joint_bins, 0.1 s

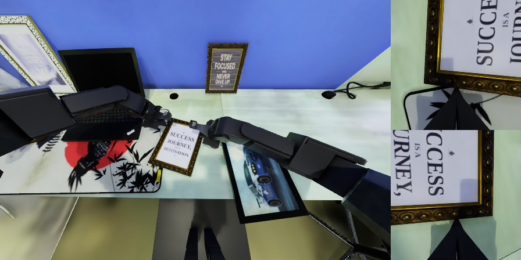R joints -32 26 65 -105 -30 8 70, 459 -17 14, 28 32 -91, 93 -31 18, 0. L joints 61 -45 -86 85 27 -49 -22, 527 180 18, 7 -40 -91, -95 24 -18, 0. Torso joints 80. Base. Camera 219 25 495, 50 1 -86, 0 -100 -1

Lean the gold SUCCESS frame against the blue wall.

127 129 128 127 127 127 133 0 129 126 127 126 130 127 126 0 128 128 128 128
